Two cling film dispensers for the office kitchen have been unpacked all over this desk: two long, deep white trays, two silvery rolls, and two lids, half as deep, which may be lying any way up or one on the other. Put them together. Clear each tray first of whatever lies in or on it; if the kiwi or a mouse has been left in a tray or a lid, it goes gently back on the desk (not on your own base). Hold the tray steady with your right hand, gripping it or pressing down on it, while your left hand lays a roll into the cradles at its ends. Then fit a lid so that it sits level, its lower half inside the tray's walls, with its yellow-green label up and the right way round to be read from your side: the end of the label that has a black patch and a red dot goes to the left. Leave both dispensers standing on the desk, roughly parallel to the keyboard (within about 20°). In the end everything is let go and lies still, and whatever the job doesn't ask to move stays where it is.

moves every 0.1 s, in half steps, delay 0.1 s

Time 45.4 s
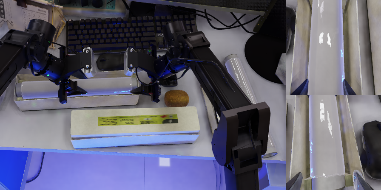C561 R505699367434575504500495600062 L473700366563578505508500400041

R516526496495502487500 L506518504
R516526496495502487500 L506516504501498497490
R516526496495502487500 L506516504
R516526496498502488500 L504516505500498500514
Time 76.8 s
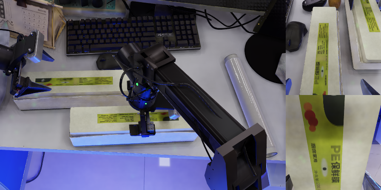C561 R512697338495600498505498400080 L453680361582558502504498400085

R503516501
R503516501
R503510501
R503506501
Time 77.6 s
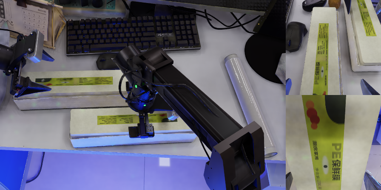C561 R512699339494600499506499400085 L453680361582558502504498400085

R504506494
R502506495
R502500495
R503492497
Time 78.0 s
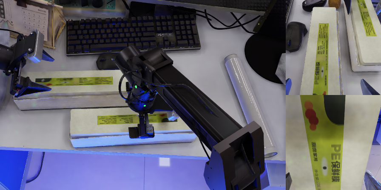C561 R512700339495600498506499400085 L453680361582558502504498400085

R503494497
R503496497
R502500495
R502500495
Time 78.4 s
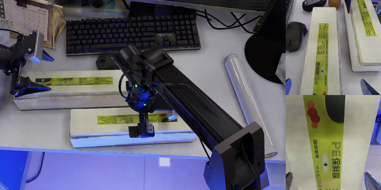C561 R512699339494600499506499400085 L453680361582558502504498400085

R502502495
R502502495
R503502497
R503502497
R502502495
R502502495
R503502497
R503502497
R502502495
R502502495497500499460
R503502497497500499460
R505502496497500499460
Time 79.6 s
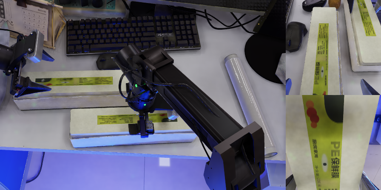C561 R512699339495600498506499400070 L453680361582558502504498400085

R503502497497500499460
R503504497497500499460
R504504499497500499460
R506500498
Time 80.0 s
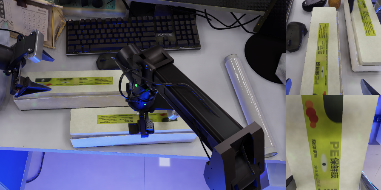C561 R512699339495600498506499400070 L453680361582558502504498400085

R505496496
R505484496
R505470496
R505452496
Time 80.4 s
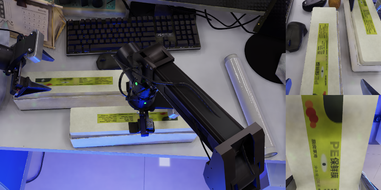C561 R512695339494600499506499400070 L453680361582558502504498400085

R506442493
R505464492
R507492491
R506506493
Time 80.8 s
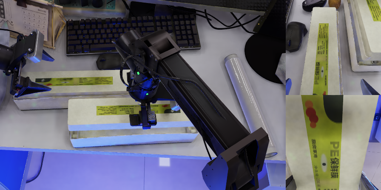C561 R512687339494600498506499400070 L453680361582558502504498400085

R505506496
R504504499
R504504499
R504504499
R503504497
R503504497
R506504498
R504504499
R503504497
R503504497
R529502502504486499490
R553500506508470499490
R569494513511460500490
